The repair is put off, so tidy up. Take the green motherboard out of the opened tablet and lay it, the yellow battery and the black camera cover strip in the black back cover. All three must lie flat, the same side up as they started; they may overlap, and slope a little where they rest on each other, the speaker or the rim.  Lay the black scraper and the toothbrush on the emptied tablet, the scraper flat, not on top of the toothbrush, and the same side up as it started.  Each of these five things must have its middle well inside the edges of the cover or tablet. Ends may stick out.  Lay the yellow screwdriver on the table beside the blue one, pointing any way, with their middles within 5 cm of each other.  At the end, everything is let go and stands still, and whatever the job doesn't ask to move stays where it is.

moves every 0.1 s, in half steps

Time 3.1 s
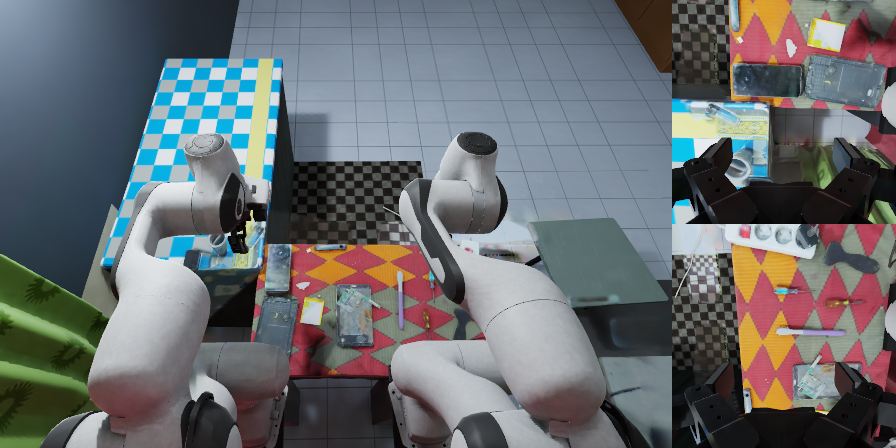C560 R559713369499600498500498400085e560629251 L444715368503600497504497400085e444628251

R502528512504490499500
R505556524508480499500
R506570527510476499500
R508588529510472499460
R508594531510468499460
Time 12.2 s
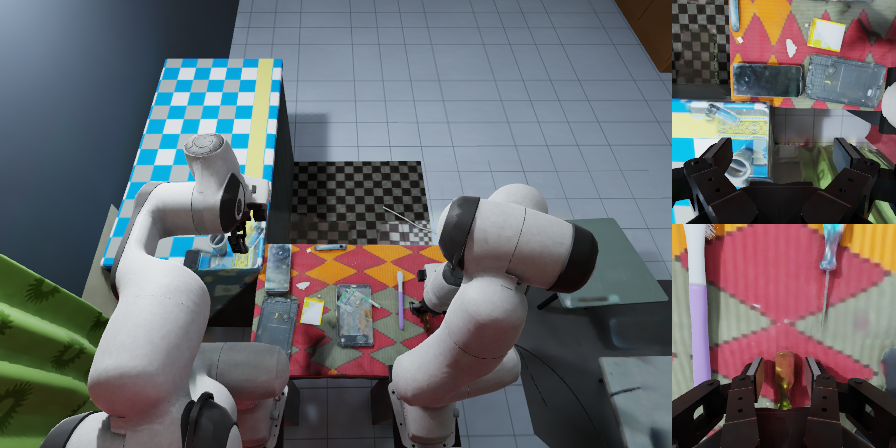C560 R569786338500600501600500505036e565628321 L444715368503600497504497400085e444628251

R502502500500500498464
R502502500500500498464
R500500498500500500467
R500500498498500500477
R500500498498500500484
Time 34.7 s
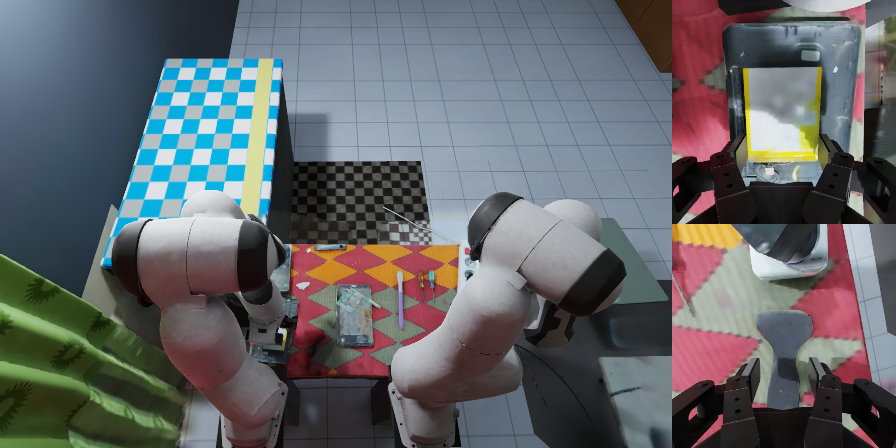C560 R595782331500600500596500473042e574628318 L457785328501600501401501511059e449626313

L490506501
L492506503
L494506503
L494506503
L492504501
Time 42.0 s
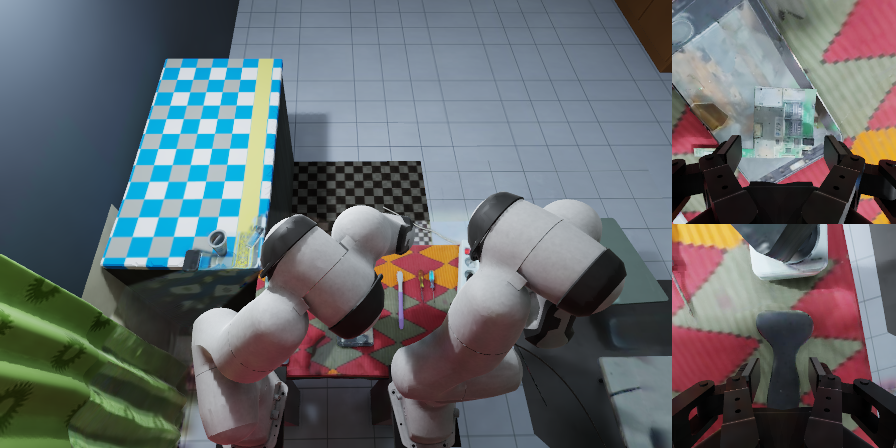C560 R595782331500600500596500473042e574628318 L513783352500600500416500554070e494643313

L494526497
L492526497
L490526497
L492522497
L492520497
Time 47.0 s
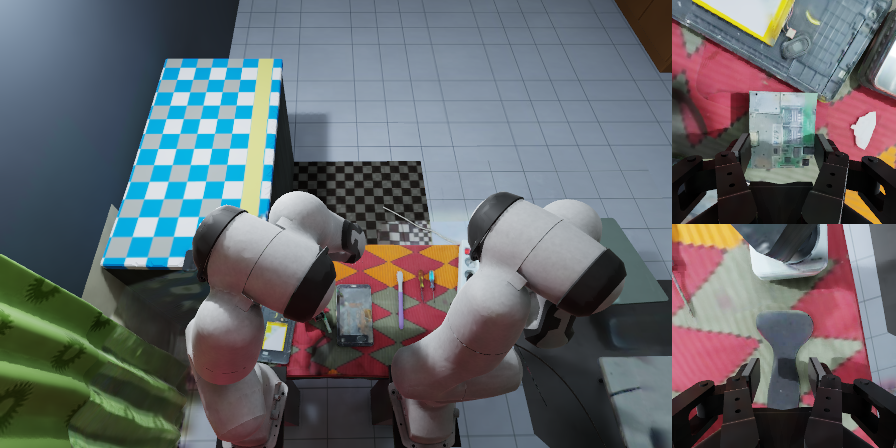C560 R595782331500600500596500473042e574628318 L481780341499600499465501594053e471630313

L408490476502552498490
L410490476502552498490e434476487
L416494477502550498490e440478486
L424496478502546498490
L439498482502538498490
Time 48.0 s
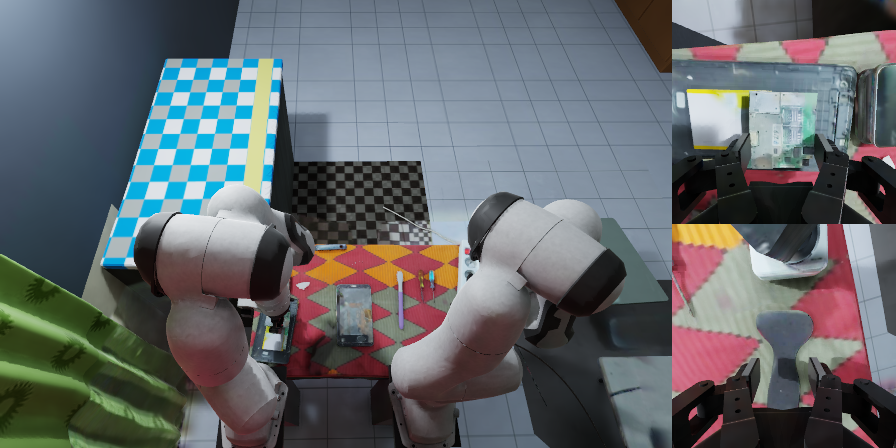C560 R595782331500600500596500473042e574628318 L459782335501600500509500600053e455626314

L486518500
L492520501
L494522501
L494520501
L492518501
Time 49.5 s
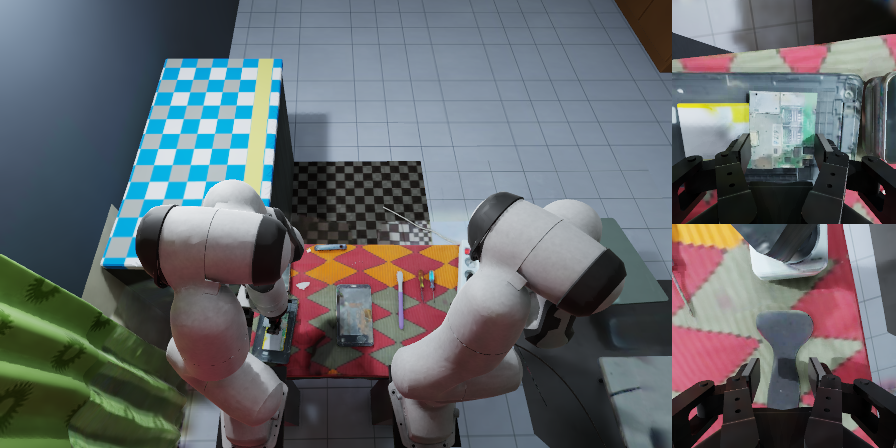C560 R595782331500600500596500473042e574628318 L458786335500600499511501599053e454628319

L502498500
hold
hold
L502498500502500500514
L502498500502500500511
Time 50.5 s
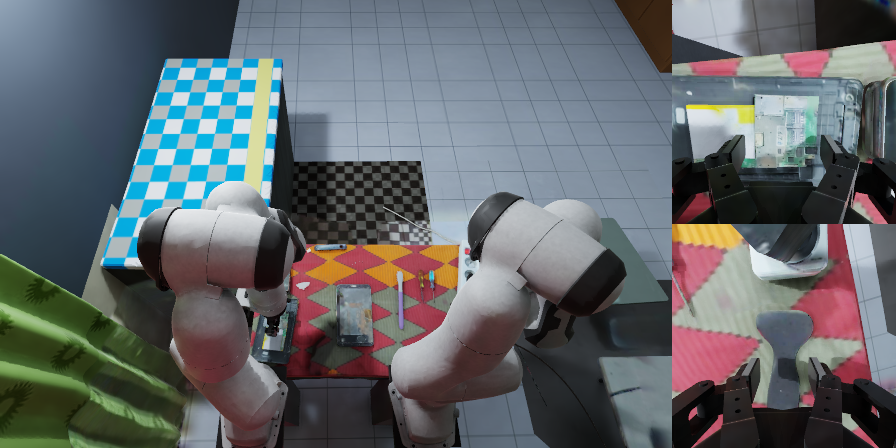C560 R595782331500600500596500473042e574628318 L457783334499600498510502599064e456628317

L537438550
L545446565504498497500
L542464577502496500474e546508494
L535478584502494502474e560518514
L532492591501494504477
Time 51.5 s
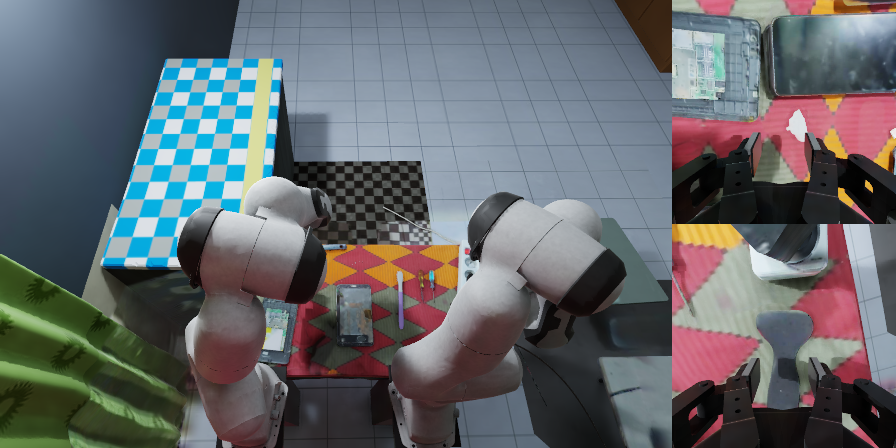C560 R595782331500600500596500473042e574628318 L473773358502600502503498600038e469631316

L523514568495498507500
L526514571495496505500
L531514583495494505500
L521514566495494505500
L523514568496494503500
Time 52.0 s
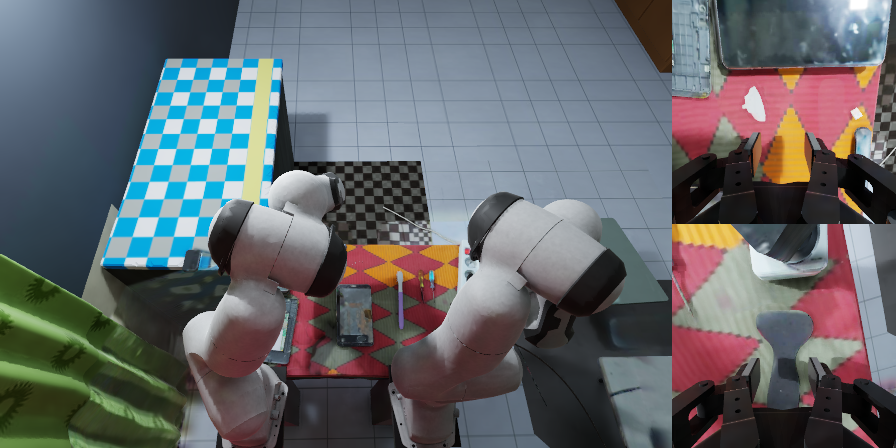C560 R595782331500600500596500473042e574628318 L481774371502600502502498600038e476637322

L524512572498494502500
L529510583500492502500
L519506568500494502500
L524508572502494500500
L521512570504494499500
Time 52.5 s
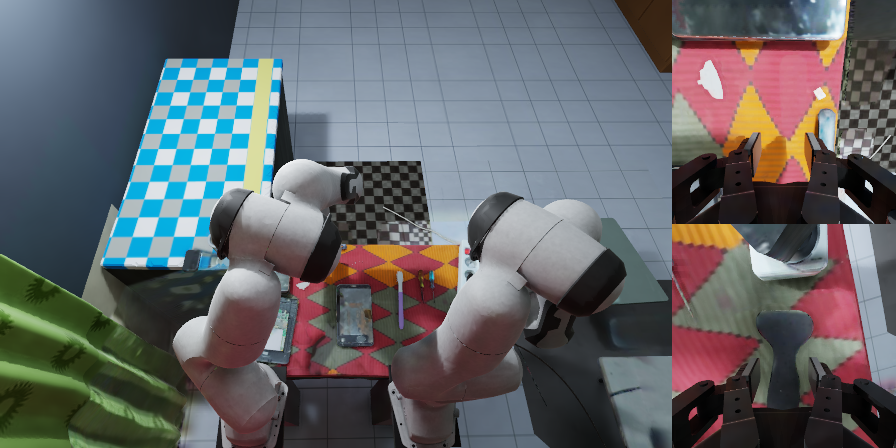C560 R595782331500600500596500473042e574628318 L487774381503600504499496600038e474640329

L521516568504494499500e515536536
L516518562504494501500
L512518547
L509524535
L505528526
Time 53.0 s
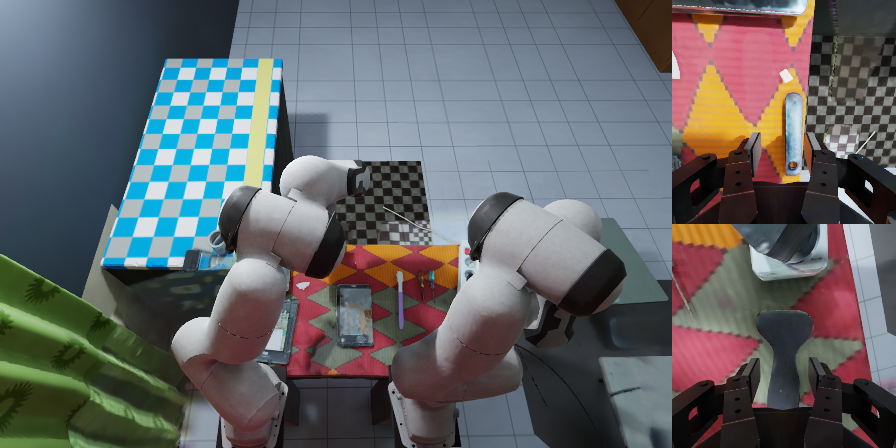C560 R595782331500600500596500473042e574628318 L492776391504600508496492600038e477645333

L499530522
L494530519
L494528517
L496526517
L498526516
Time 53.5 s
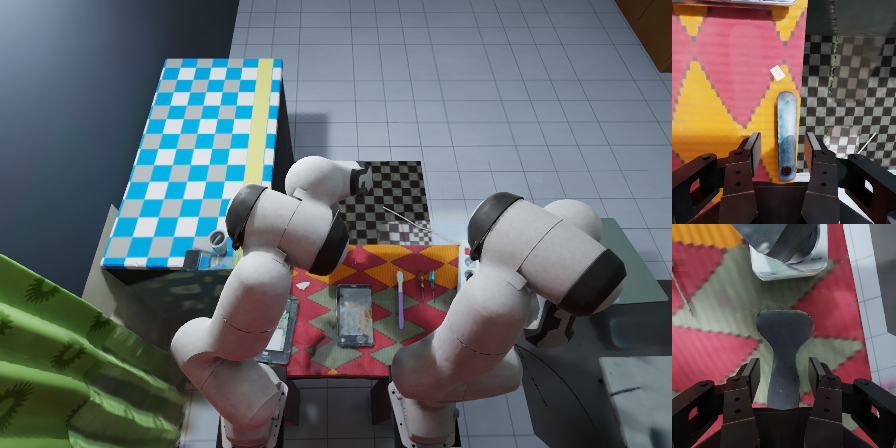C560 R595782331500600500596500473042e574628318 L492779393503600508496492600038e478648336

L498522514
L498518512496496501500
L495514509496496501500
L495510507
L493508505
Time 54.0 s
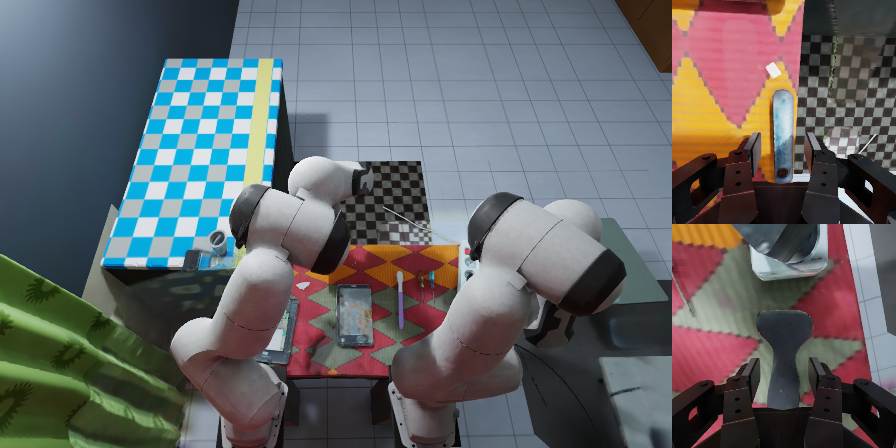C560 R595782331500600500596500473042e574628318 L493781394503600508496492600038e479650337

L493508505
L493508505
L492506503
L494502501
hold
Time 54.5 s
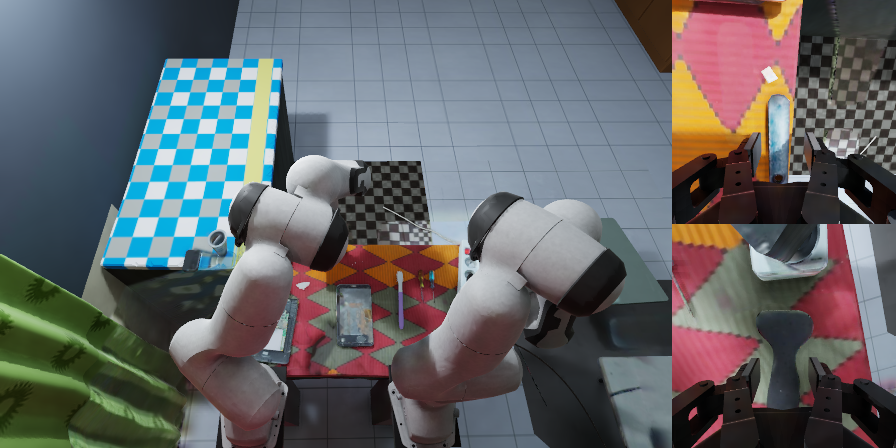C560 R595782331500600500596500473042e574628318 L492782396503600507494493600038e478651339

L501498496
L501496494
L501496494
L499498494
L499498496
L499498496
L499498496
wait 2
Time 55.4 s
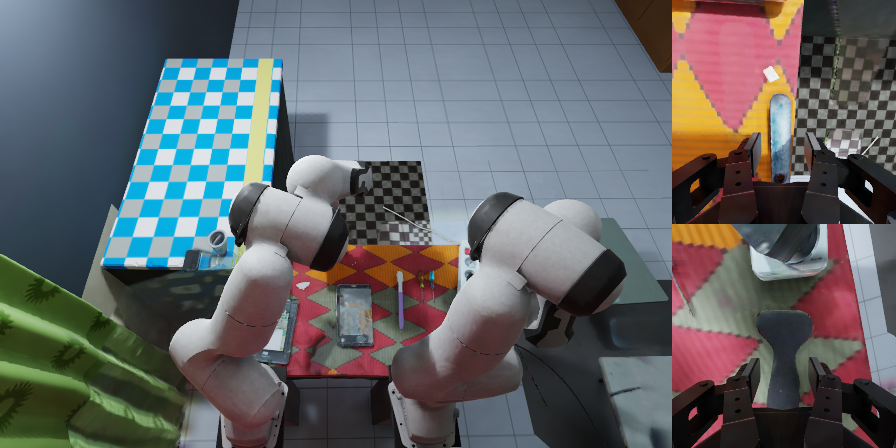C560 R595782331500600500596500473042e574628318 L492782395503600506495494600038e478651339

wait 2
L498506500
L496512501498500500500
L496518503
L496520503
L497524506
L497526510498498500500
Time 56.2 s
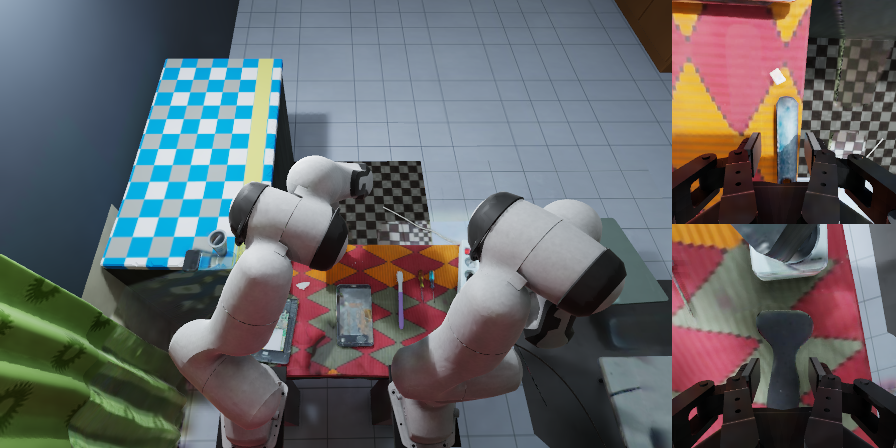C560 R595782331500600500596500473042e574628318 L492783394502600504495496600038e478652340

L498524512
L500522514
L502518514
L502514514
L502512514
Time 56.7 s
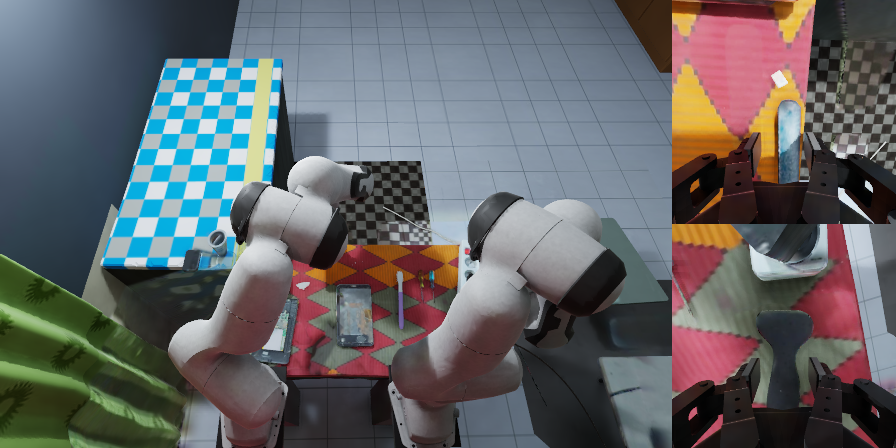C560 R595782331501600500596500473042e574628318 L492785394501600504495497600038e478653341

L502510514
L500510512
L499508510
L499506508
L501504506
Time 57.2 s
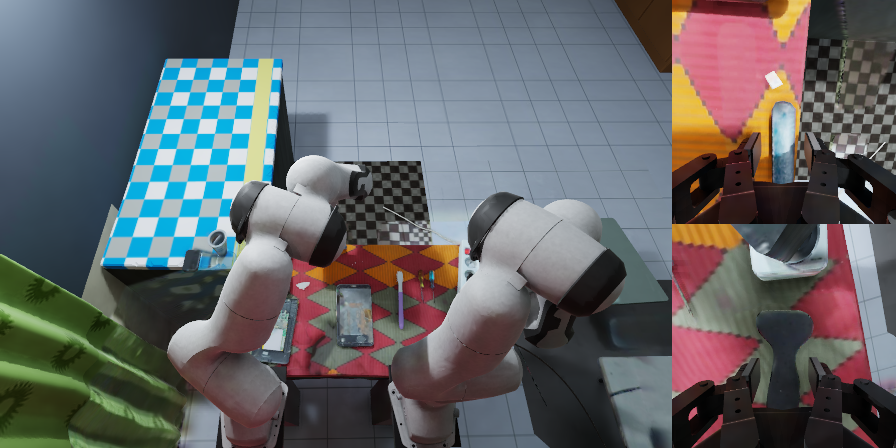C560 R595782331501600500596500473042e574628318 L491787395502600503494497600038e477654343

L503500504
hold
hold
hold
hold
L500500500502502500462
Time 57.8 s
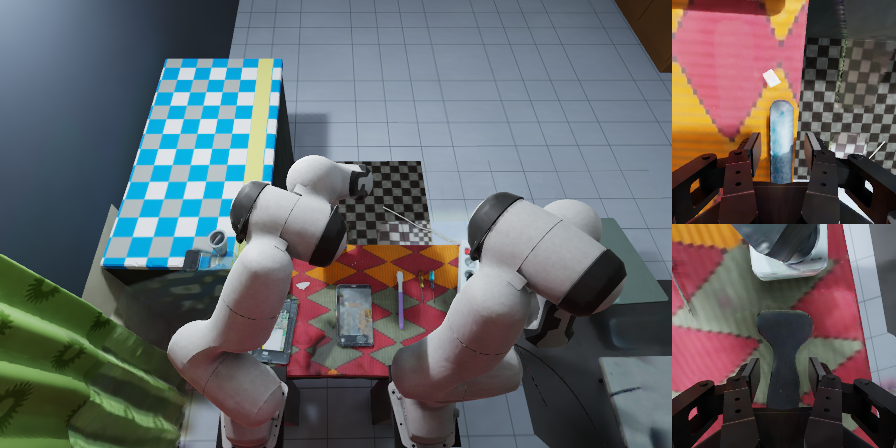C560 R595782331501600500596500473042e574628318 L492787395502600504494496600037e477655343

L500500500500502500462
L500500498500502500464
L500498498500500500475
L500498500500498500480
L500498500500498500480
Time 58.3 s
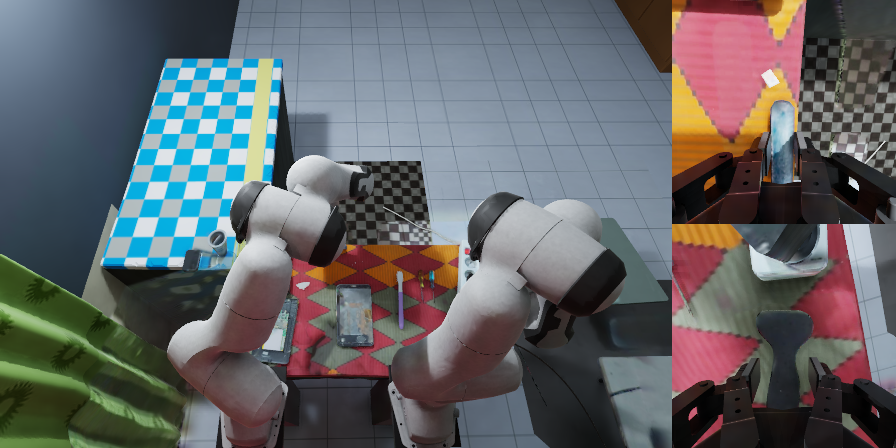C560 R595782331501600500596500473042e574628318 L492787395501600504495496600020e477655343

L500498500500498500480
hold
hold
hold
hold
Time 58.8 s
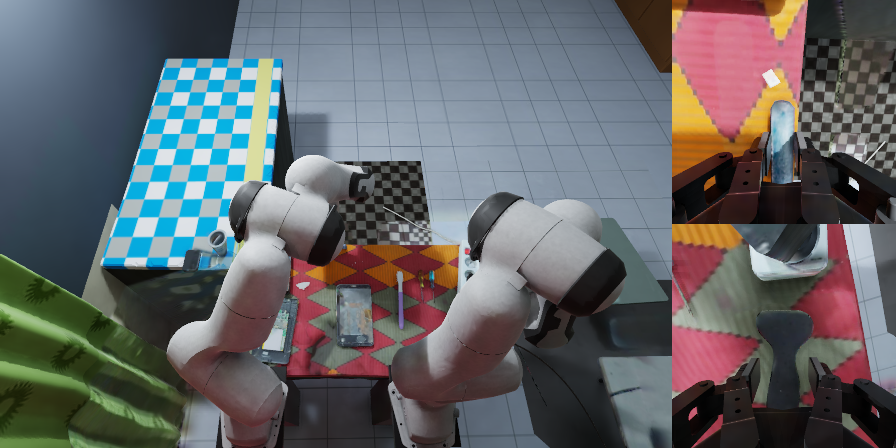C560 R595782331501600500596500473042e574628318 L492787395502600504495496600020e477654343

L500482500504500497490
L500464500506500497490
L489438479506490497490e501446449
L476416457505482495490e496426426
L463426430500470498490
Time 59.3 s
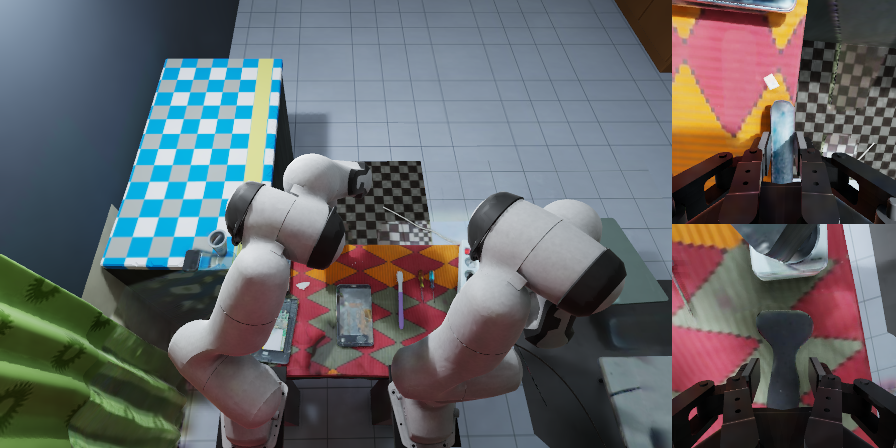C560 R595782331501600500596500473042e574628318 L490780395502600507489493599020e476650339

L457444407492464499490
L466466408490468497490
L463482404488464500490
L455490403488462502490
L457492417490466503490
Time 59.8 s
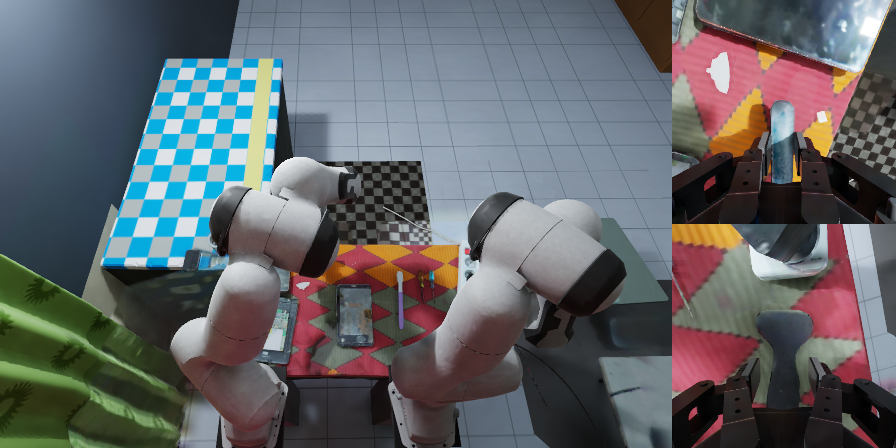C560 R595782331501600500596500473042e574628318 L483776381501600501467499594020e474641331

L457492415494464503490e501466449
L457490415500460500490e498460442
L465490420502462498490
L468490413501460496490
L468490409503458496490
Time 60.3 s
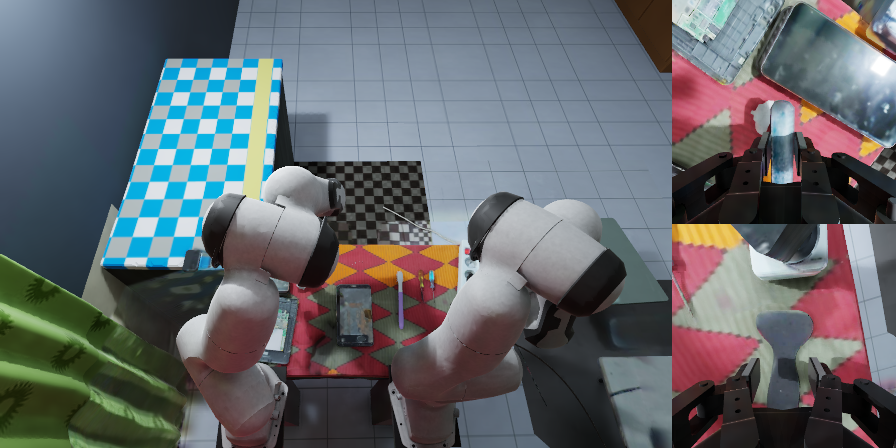C560 R595782331501600500596500473042e574628318 L473776367498600498447500585020e473637325

L473490419503462496490
L471490417503460494490
L470490413503458494490
L472490423503460494490e461462447
L469490417503460496490e458462443
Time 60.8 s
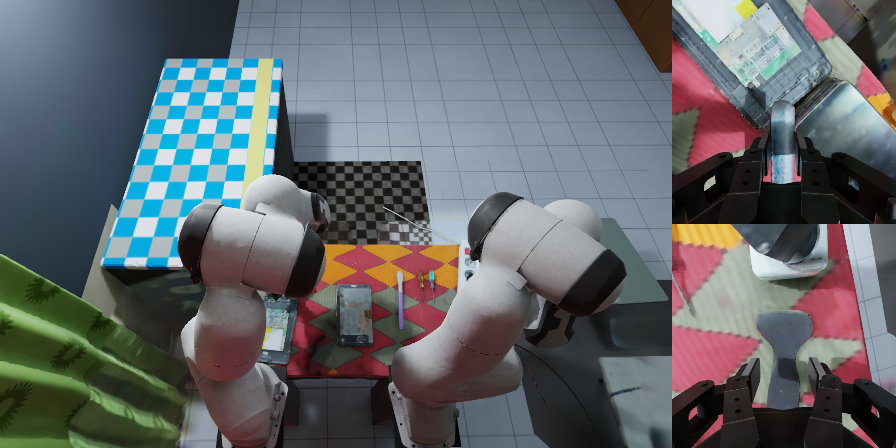C560 R595782331501600500596500473042e574628318 L465776353497600499428499570020e467631317

L471490415503458494490
L480492422503462494490
L475496419503462494490
L475498421503462494490
L478500426503464494490
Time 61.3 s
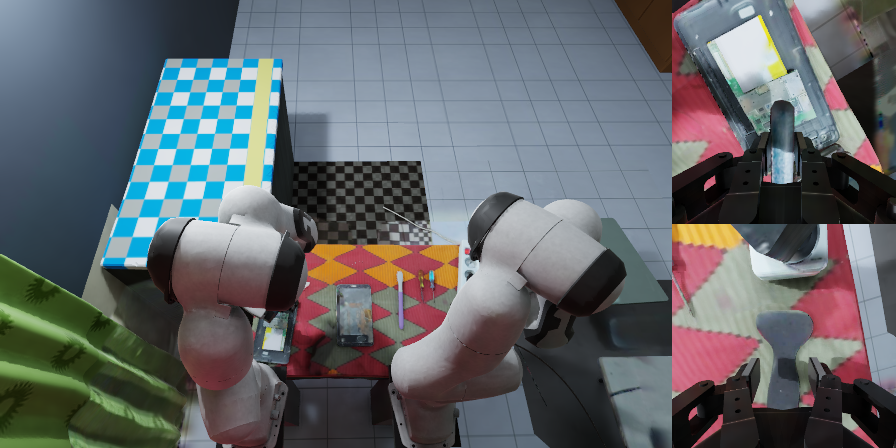C560 R595782331501600500596500473042e574628318 L457775339497600500414497550020e461626310

L493500444501474492490e459482467
L500510458501480492490e474490483
L502518469501484494490
L499524476501486496490
L495524478499488496490
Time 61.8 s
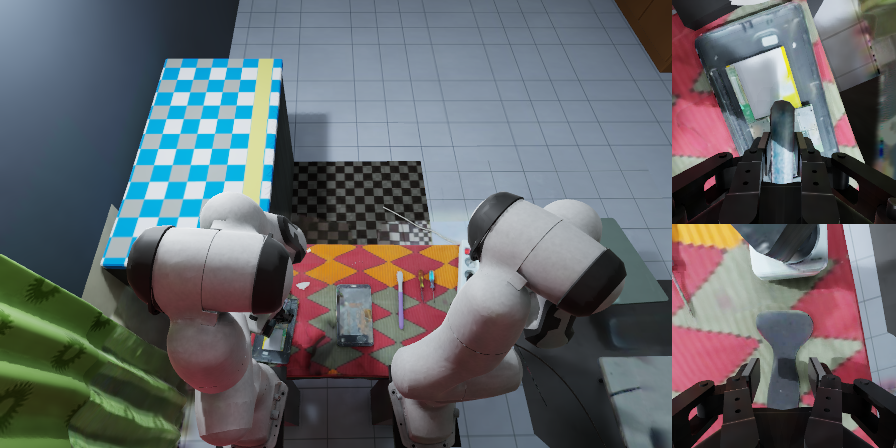C560 R595782331501600500596500473042e574628318 L456778332499600500408499540020e456625308

L492520483500490498490
L492514489500494498490
L497514492
L504518497
L504520499
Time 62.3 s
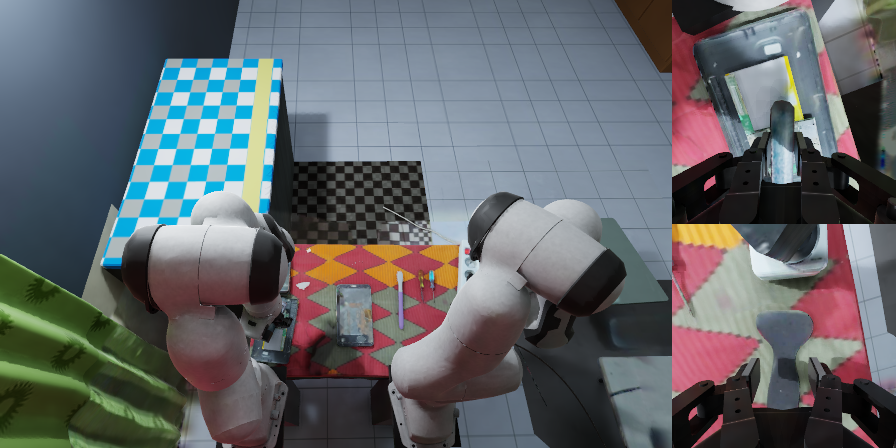C560 R595782331501600500596500473042e574628318 L455781330500600500407500537020e454625310

L500520500
L496514499
L496510499
L498506498
L500506500
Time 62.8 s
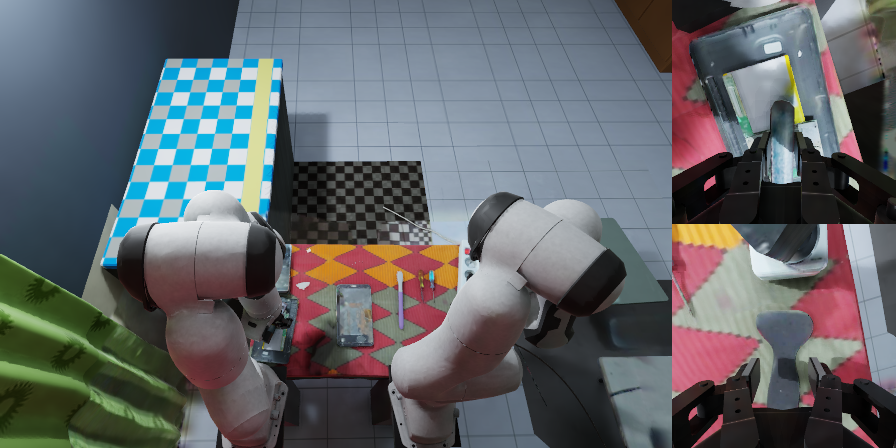C560 R595782331501600500596500473042e574628318 L455782330501600501407501537020e452625312

L500504500
L498504500
L496504499
L496502499
L496502499
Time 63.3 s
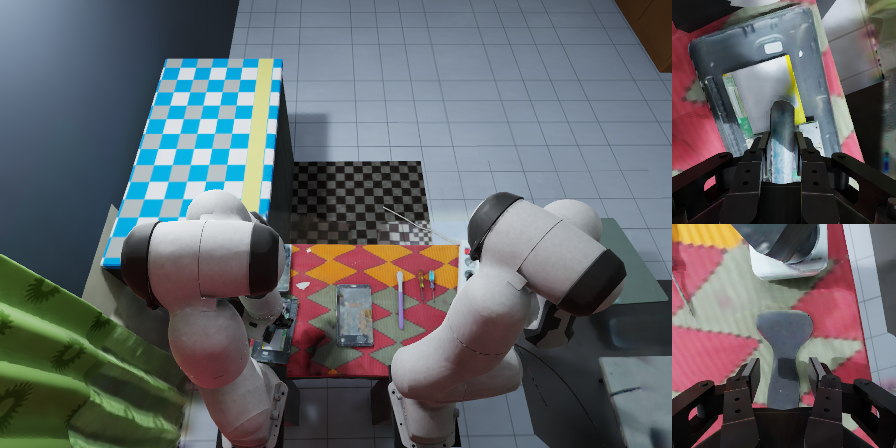C560 R595782331501600500596500473042e574628318 L455783330500600500407500537020e453626312

hold
hold
hold
hold
hold
hold
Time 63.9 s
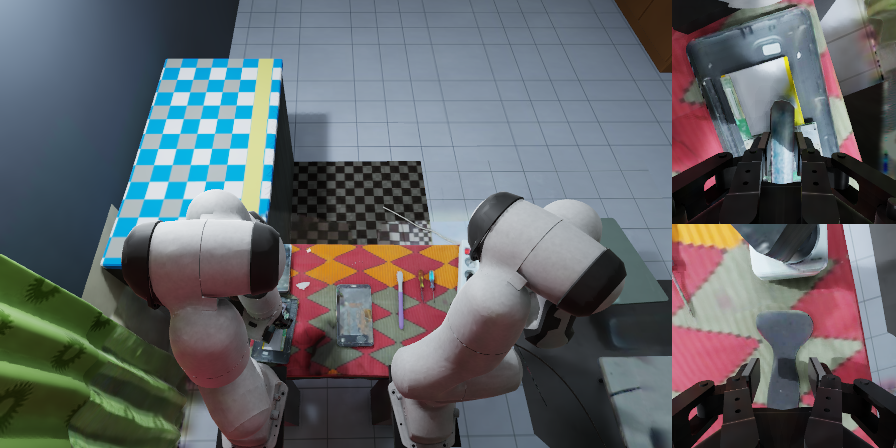C560 R595782331501600500596500473042e574628318 L454783330500600500407500537020e453626312

L502498502500498500514
L502498502500498500512
L502498502500500500512
L504498499500500500505
L506480499
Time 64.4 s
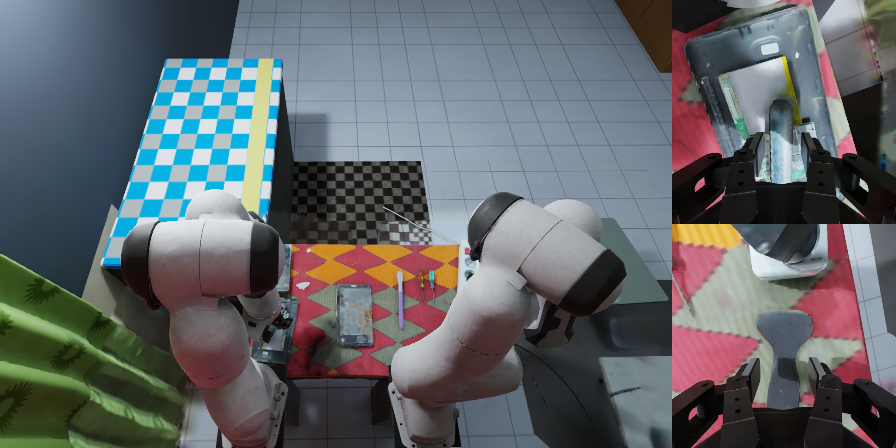C560 R595782331501600500596500473042e574628318 L454783330500600500407500536032e453625312

L506462499
L508430501
L513404508
L513408510502502498540e538482390
L509412509500500498540e542486394
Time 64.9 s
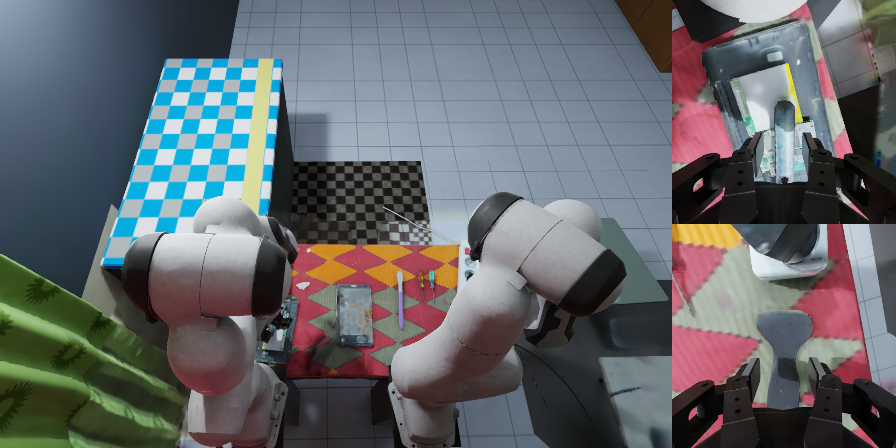C560 R595782331501600500596500473042e574628318 L455777329500600499407500536039e456624305

L503424510502500498540e538490408
L500438512502500500540e536494423
L498452514504502501532e530496440
L498470512504504503523
L497482510503502504513
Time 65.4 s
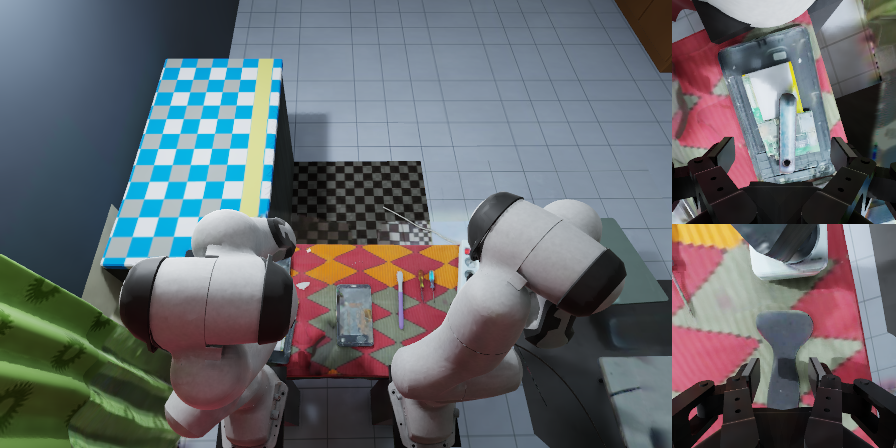C560 R595782331501600500596500473042e574628318 L455769329501600500407502536083e458622296

L497488506
L497490504
L497492504
L497492506
L499494506
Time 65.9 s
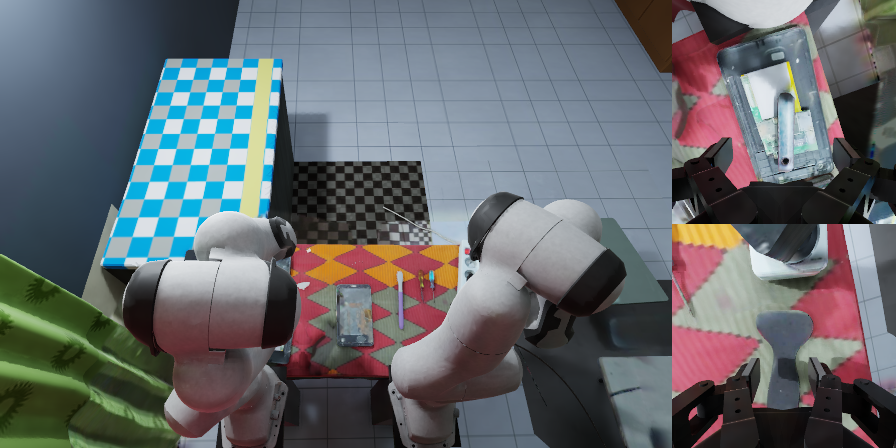C560 R595782331501600500596500473042e574628318 L455768330501600500407501536085e460623295

L501496504
hold
hold
hold
hold
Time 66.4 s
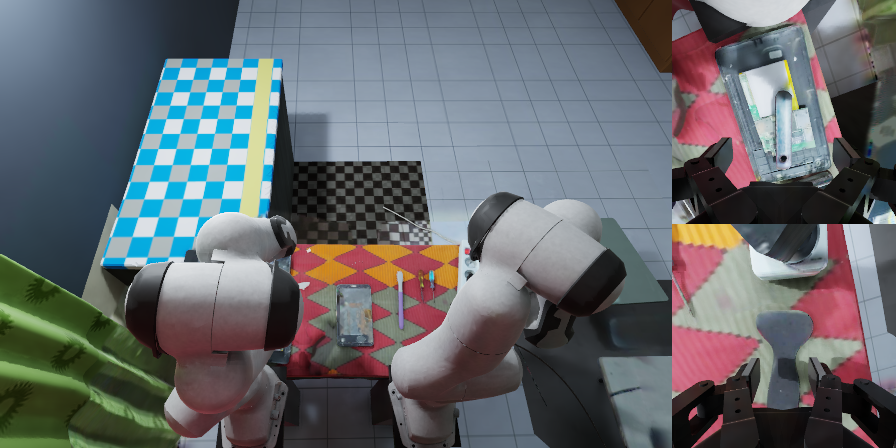C560 R595782331501600500596500473042e574628317 L454768330500600500407500536085e460623294

R500508498
R499516496500502500500
R499520496
R497524494
R497520494
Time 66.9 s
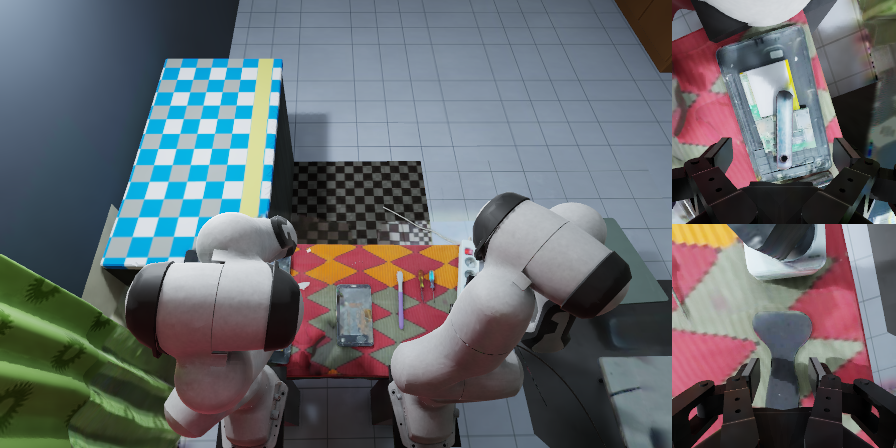C560 R595783331501600501596499472042e576628317 L455768330500600500407500536085e460623294

R495520495
R496522497
R496522499
R496520499
R496514497
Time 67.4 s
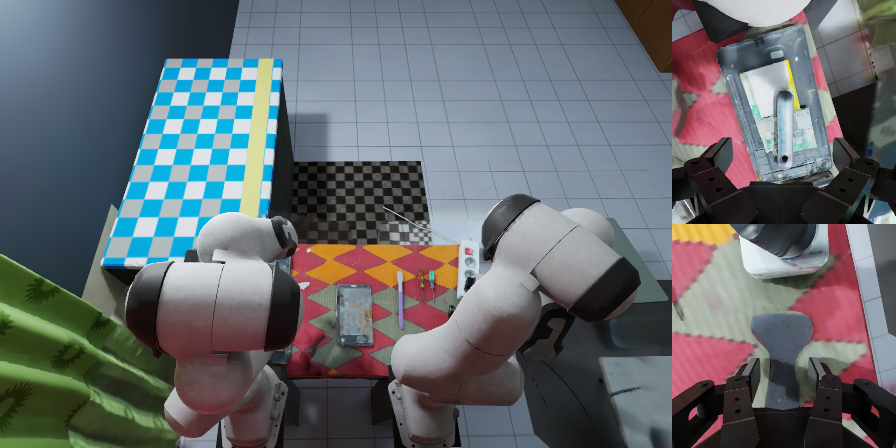C560 R595786330501600501596499472042e579629316 L455768330500600500407500536085e461623294

R496512497
R496510497
R496510497
R496510497
R497510494
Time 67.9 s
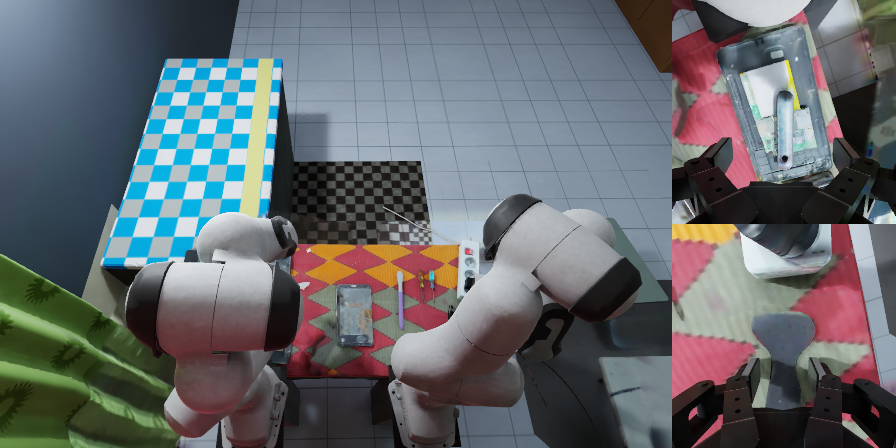C560 R595786331501600501596499472042e580629316 L455768330500600500407500536085e461623294

R497508494
R499506496
hold
hold
R503498504
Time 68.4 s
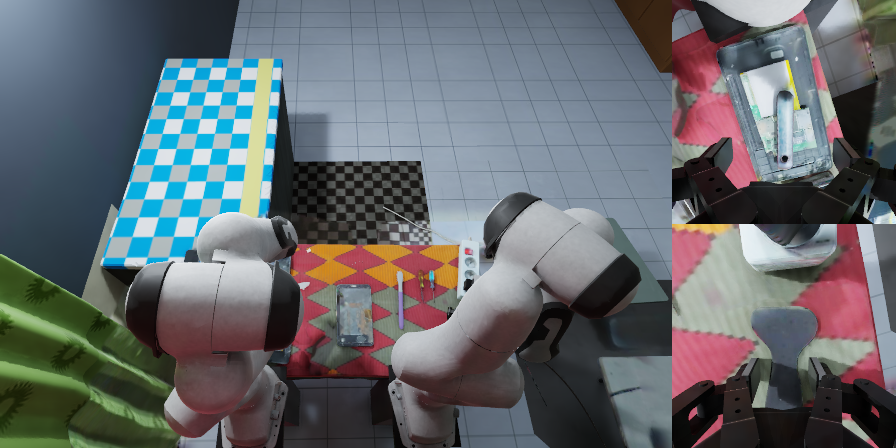C560 R595787329500600500596500472042e581630318 L455768330500600500407500536085e461623294

R503498504
R503498504
R503498504
R503498504
R503498504
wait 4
R498498500500500500469
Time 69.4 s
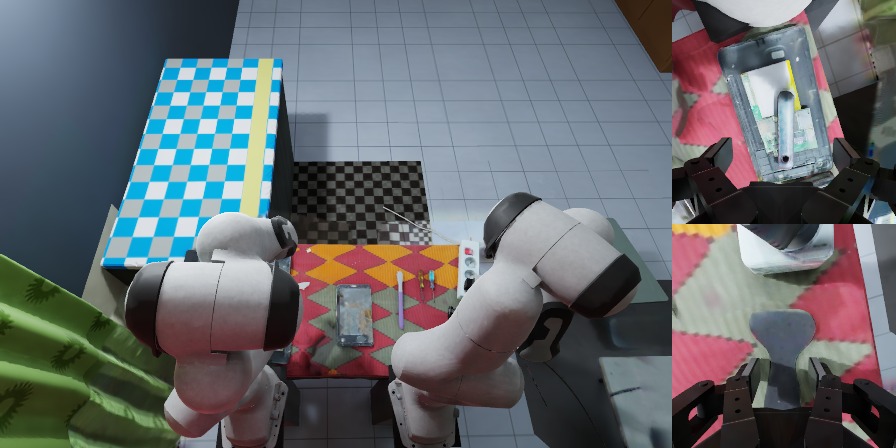C560 R595787330501600500596499472041e581630318 L455768330500600500407501536085e460623294

R498498500500500500469
R498498500500500500472
R500498500500500500482
R502500500500502500486
R502500498500502500486
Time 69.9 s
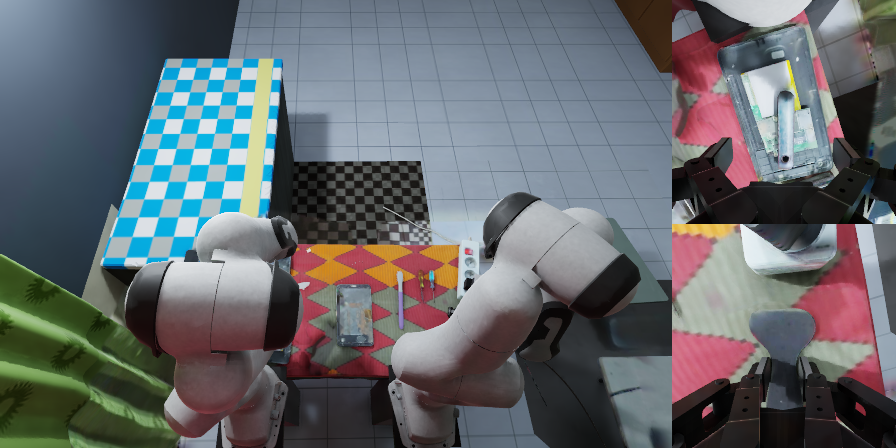C560 R595787330500600500596500472025e580630318 L455768330500600500407500536085e460623294

R500500498500502500486
hold
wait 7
R496492501
R490486501
R468480504500494500490
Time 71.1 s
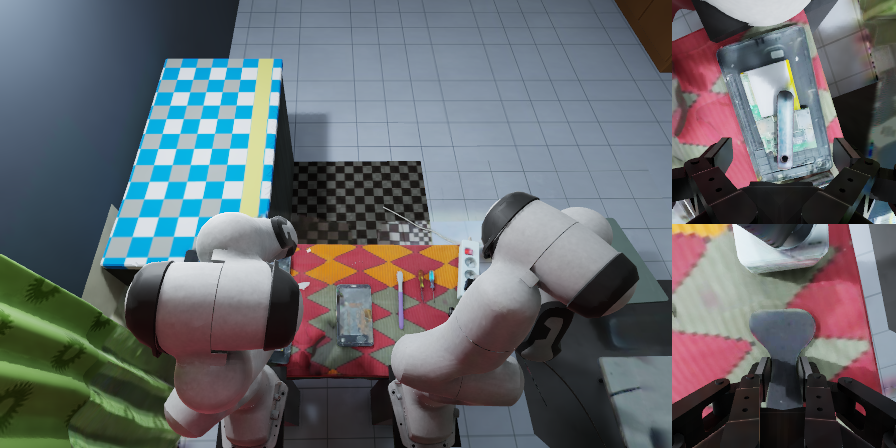C560 R595787329501600499596499471025e579629318 L455768330500600500407500536085e460623294

R445474511502492502490
R419470517502488502490
R404464521503488504490
R400464521503486504490
R398466522503486504490
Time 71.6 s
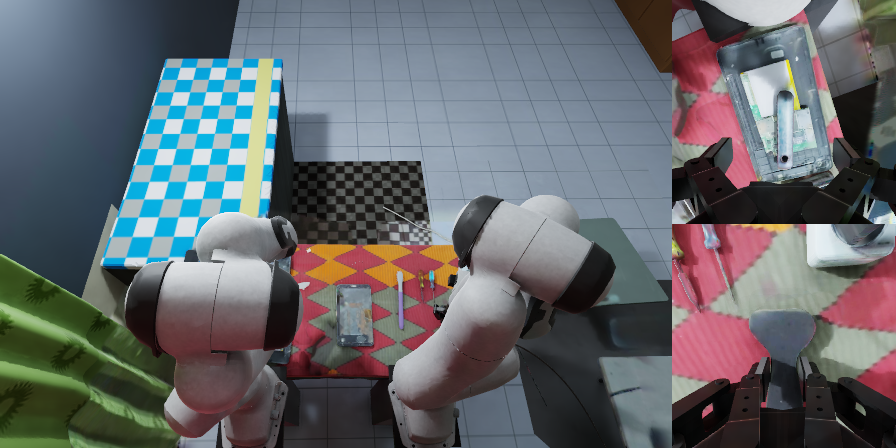C560 R582782331502600500597498477025e567627316 L455768330500600500407500536085e460623294

R398468520503486504490
R397470518501488504490
R395476516501486504490
R395484516501486504490
R399488515500486502490
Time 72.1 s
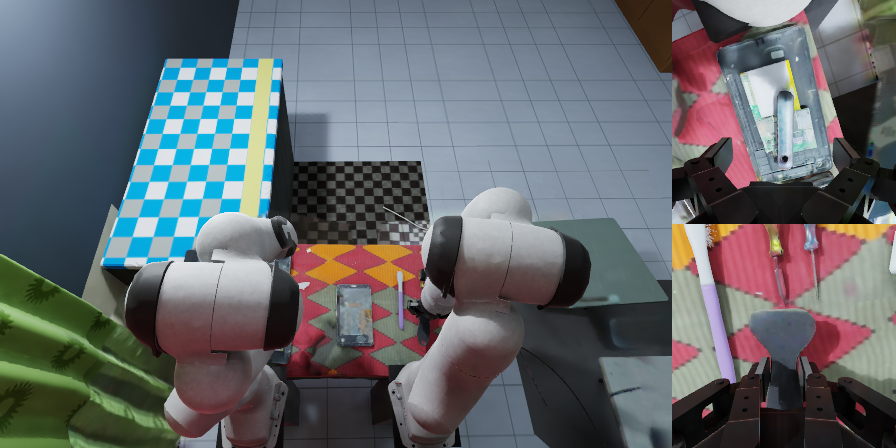C560 R564779335501600501599499485025e556625312 L455768330500600500407500536085e460623294

R401490513498486502490e434502489
R405492513498486502490e430504491
R405492515498488500490
R411496514496484499490
R411496516496482497490
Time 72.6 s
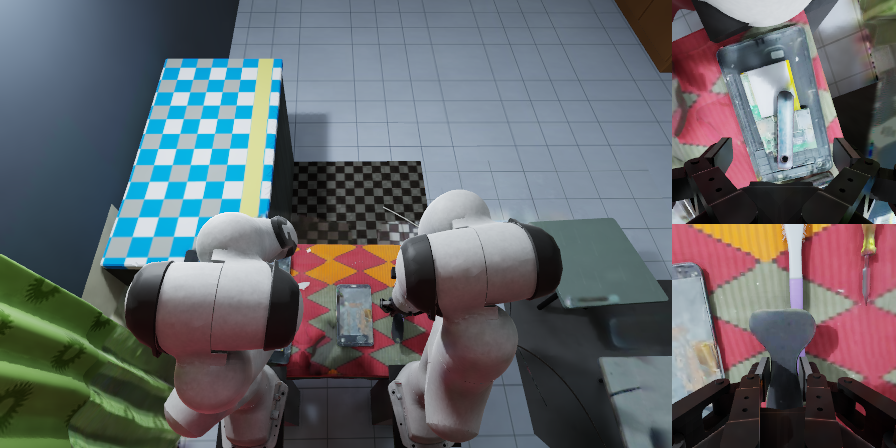C560 R544778336499600502600502492025e546625310 L455768330500600500407500536085e460623294

R412496520497484496490
R408498522497484494490
R404498521497484494490
R402500519497484494490e402528489
R402502519497484494490
